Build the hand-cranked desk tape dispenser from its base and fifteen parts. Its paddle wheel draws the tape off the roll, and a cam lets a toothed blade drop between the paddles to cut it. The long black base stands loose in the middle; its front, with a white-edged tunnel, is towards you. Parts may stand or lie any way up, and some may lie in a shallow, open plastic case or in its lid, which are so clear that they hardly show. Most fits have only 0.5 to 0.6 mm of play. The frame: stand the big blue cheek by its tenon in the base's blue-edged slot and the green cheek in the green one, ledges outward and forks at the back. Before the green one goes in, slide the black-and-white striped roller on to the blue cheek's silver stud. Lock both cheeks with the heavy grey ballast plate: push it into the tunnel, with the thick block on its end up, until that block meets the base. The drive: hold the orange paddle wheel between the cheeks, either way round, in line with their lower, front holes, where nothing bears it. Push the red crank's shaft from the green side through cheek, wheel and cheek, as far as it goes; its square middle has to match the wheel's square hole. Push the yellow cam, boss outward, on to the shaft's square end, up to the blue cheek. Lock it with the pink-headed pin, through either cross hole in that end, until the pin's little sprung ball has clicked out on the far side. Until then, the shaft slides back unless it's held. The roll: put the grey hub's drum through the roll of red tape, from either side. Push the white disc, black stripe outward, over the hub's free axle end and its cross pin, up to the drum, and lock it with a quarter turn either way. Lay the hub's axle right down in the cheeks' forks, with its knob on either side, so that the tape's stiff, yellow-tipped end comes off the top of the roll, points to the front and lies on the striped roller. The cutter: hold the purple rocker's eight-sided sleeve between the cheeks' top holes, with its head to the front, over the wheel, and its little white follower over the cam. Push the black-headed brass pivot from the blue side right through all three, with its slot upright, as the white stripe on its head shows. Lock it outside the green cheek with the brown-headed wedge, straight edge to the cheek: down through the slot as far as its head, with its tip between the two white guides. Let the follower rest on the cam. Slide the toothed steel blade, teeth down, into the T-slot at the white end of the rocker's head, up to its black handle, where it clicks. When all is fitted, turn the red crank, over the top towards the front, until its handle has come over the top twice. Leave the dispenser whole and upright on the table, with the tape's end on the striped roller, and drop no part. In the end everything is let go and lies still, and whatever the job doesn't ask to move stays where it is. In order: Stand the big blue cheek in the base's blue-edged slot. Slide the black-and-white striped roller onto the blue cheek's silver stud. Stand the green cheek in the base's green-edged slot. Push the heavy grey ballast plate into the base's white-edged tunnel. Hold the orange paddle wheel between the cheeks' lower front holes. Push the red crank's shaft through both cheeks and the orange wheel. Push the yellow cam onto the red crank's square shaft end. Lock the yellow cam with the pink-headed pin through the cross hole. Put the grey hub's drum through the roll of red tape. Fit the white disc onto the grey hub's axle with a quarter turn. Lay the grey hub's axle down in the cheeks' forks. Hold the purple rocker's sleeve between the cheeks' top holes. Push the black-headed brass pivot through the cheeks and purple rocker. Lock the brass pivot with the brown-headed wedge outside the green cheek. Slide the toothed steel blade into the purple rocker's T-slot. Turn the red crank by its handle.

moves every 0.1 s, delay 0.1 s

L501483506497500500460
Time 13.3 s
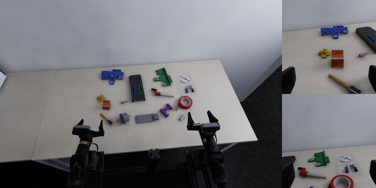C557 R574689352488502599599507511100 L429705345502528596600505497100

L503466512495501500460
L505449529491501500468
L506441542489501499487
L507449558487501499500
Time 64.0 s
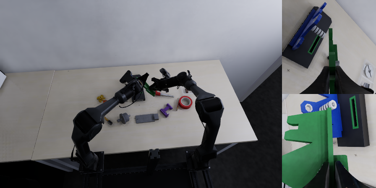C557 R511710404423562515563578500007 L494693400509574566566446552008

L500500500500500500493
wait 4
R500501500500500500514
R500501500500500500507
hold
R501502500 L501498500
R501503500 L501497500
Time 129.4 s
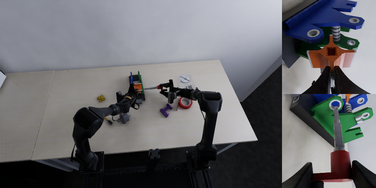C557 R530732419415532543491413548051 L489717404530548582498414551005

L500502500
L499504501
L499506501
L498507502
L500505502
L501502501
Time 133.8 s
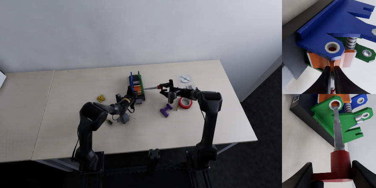C557 R530732419415532543492413548051 L488727407537544582492414550005

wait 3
R499501500 L500501500
R498501500 L499502499
R496501499
R496501499
R496502499
R495502498 L499502499
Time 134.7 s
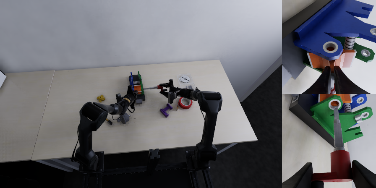C557 R530732419415531543492413548051 L488727407537543582492414550005

R494502498
R495502499 L499502499
R495502499
R495502499
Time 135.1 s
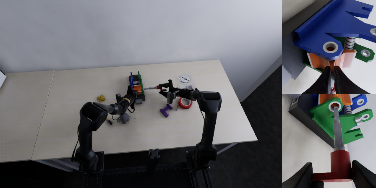C557 R528732418415531543492413548051 L488727407537543582492414550005

R495502499
R494502499
R494502499
R494502500
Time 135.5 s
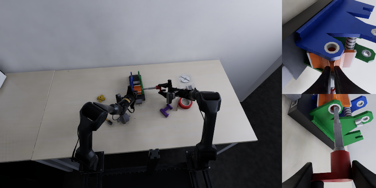C557 R527731418415531543493413548051 L488727407537544582492414550005

R495502500
R495502500
R491502499
R487502499
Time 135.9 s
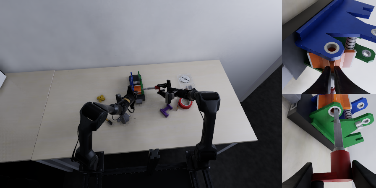C557 R525732418415531543493413548051 L488727407537544582492414550005

R486501498
R487501499
R489500499
R490500500
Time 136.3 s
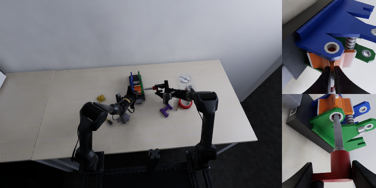C557 R521732417415531542493413549051 L488727407537544582492414550005

R491500499
R491500499
R493500500
R495500500
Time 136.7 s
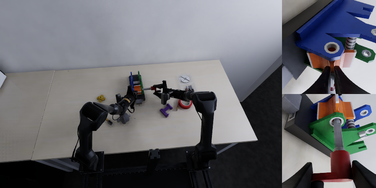C557 R518732416415531542492413549051 L488727407537544582492414550005

R498500501
hold
hold
hold
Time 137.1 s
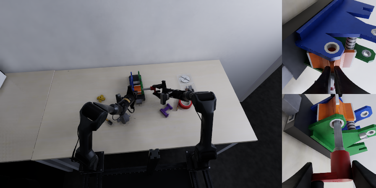C557 R517732416415531543492413549051 L488727407537544582492414550005

hold
hold
hold
hold
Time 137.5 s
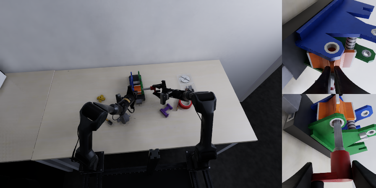C557 R517732417416532543491413548051 L488727407537544582492414550005

hold
R500501500499499501490 L501500500
R499501500 L501500500500500501496
R497500500
R496500500
R495500499
R494500500
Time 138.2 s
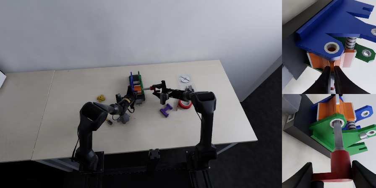C557 R517732416415532543491413548051 L488727407537544582493413550005

R495500500
R497500501
R496500501
R495500501
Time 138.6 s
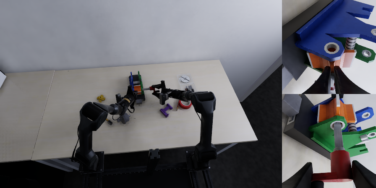C557 R516732416415532543491413548051 L488727407537544582493414550005

R494500500
R493500500
R492500500
R492500499
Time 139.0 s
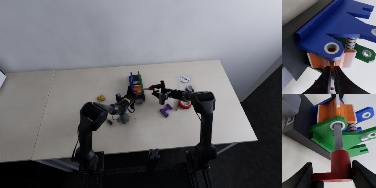C557 R515732416416532543492413549051 L488727407537544582493414550005

R493499500
R493500500
R495500500
R496500500
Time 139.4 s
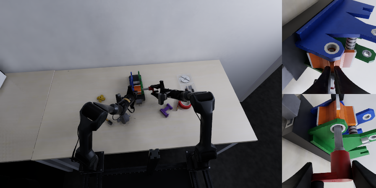C557 R514732416416532543492413549051 L488727407537544582493414550005

R497500500
R497500500
R497500500
R497500500
R498500500
hold
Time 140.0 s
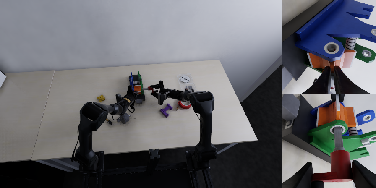C557 R513732416415532543491413549051 L488727407537544582493414550005

hold
R494500499
R489499498 L500499500
R485499497
R480499496
R477499495
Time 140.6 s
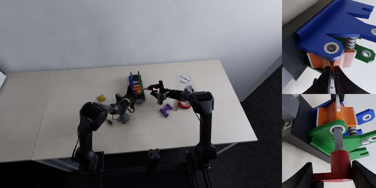C557 R511732416416532543492413549051 L488727407536544582492414550005

R477499495
R486499497
R490499497500499500490
R492499497
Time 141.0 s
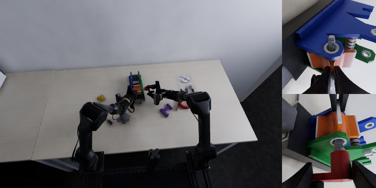C557 R506732415415532543492413549051 L488727407537544582492414550005

R494500497499499500490
R495500498
R496499497497500500490
R497499497497500499490
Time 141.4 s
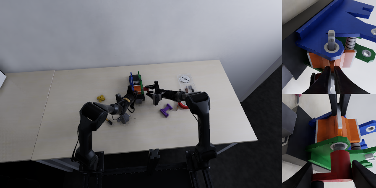C557 R505732415415532542492414550051 L488727407537544582493414550005

R498499497498500500490
R499498498501500500490
R499498499503500499490
R498499499505499500490
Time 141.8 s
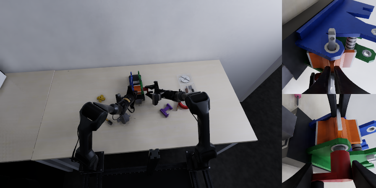C557 R504732415415532542492414550051 L488727407537544582493414550005

R499500499505500500490
R499500499504500501490
R499500498502500500490
R499501497499500500490
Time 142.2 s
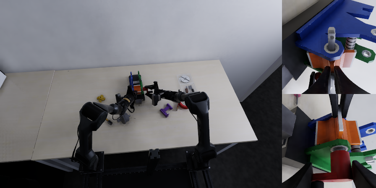C557 R504732415415530543493412547051 L488727407536544582493414550005

R498500497
R497499497
R496499497498500499490
R494498497
R495498497
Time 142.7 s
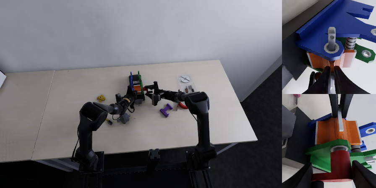C557 R504732415415530543493413548051 L488727407536544582493414550005

R496498498
R496499497
R495499497
R496498497
R496498497
R496499497
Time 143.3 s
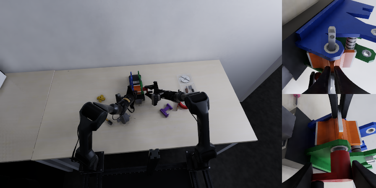C557 R504732415416531543493413549051 L488727407536544582493414550005

R496499498
R497499498
R497499498
R497499498
R497499498
R497499498
R497499498
R497499498
R497499498
R497499498
R500499499500500499490 L499500500
R503499501500501498490 L498499501501500499496
R502500500 L498499501
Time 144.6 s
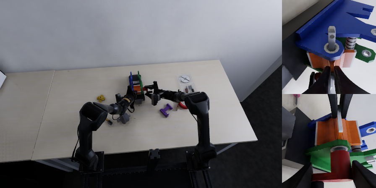C557 R503732415416532544492413549051 L487727407536544582492414550005

R500501499498500499490 L498500501
R500500498497500499490
R500500498496500499490
R502499500499500499490 L498499501
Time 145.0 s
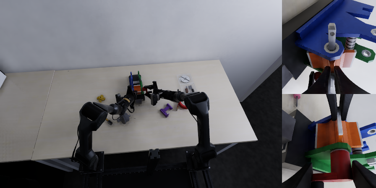C557 R502732414417534543492415552051 L488727407537544582492414550005

R503498501502500500490 L497499501
R502499501505500500490 L497499501
R502500501507500500490 L498499501
R502501501507500501490
